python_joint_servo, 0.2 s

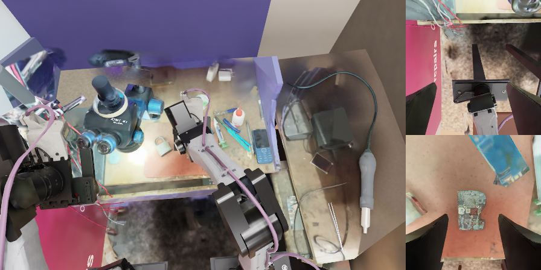R joints 24 106 69 -25 14 24, 388 -32 52, 52 -3 -85, -6 -100 0, 61. L joints 17 72 101 -93 9 15, 194 216 311, 46 -2 -89, 0 -100 2, 87. Camera 39 -48 884, 41 -2 -91, -8 -100 -1
right.servo_j([0.415, 1.843, 1.212, -0.439, 0.242, 0.417])
right.gripper.move(0.061)
left.servo_j([0.292, 1.258, 1.765, -1.630, 0.149, 0.254])
left.gripper.move(0.087)

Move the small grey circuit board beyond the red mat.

right.servo_j([0.424, 1.887, 1.151, -0.346, 0.252, 0.431])
